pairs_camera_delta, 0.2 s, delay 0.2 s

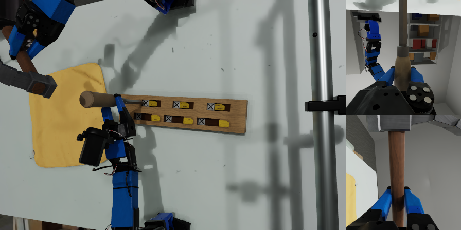R -278 -114 468, -60 76 26, -56 -17 -81, 16. L -143 -30 614, -18 -98 10, -90 20 38, 29. Camera 699, -38 1 -93

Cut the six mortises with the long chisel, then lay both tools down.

R: position x=-7 y=+16 z=-1 rotation rx=-2.4 ry=+2.7 rz=+0.2 grip=-16 | L: position x=+3 y=+1 z=+7 rotation rx=-0.3 ry=+0.1 rz=+0.1 grip=-29
